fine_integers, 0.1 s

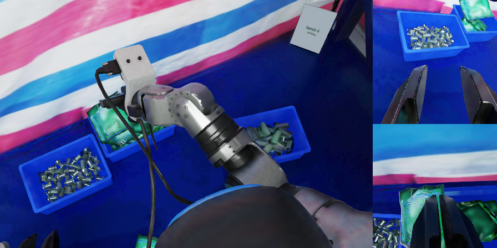R 409 37 105, 61 34 -72, 12 -93 -34, 3. L 215 220 128, 77 -40 -50, -24 -90 35, 34. Camera 57 49 768, 36 -15 -92, -38 -92 0
40870,3675,10451,-26142,42,-9328,299,21494,22010,12810,24020,-803,12435,3378

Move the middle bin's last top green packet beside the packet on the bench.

35953,4302,10979,-25307,-1728,-8391,0,21490,22004,12813,24019,-782,12430,3441
